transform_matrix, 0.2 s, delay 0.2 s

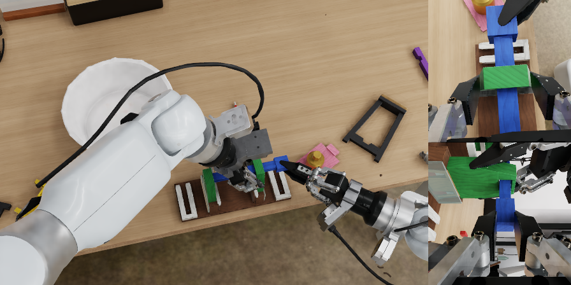R 547 -149 96, 66 75 1, -1 -1 100, 18. L 554 -101 71, -1 -50 -87, -100 3 0, 52. Camera 181 80 1010, 44 -11 -89, -24 -97 0
right matrix: -0.750 -0.008 0.662 0.547 0.662 -0.005 0.750 -0.149 -0.003 1.000 0.009 0.096; gripper: 0.018
left matrix: -0.026 -1.000 -0.015 0.554 -0.866 0.030 -0.500 -0.101 0.500 0.000 -0.866 0.071; gripper: 0.052

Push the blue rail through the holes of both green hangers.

right matrix: -0.750 -0.012 0.661 0.547 0.661 -0.003 0.750 -0.135 -0.007 1.000 0.010 0.096; gripper: 0.000
left matrix: -0.024 -1.000 -0.014 0.554 -0.866 0.028 -0.499 -0.101 0.500 0.000 -0.866 0.071; gripper: 0.011
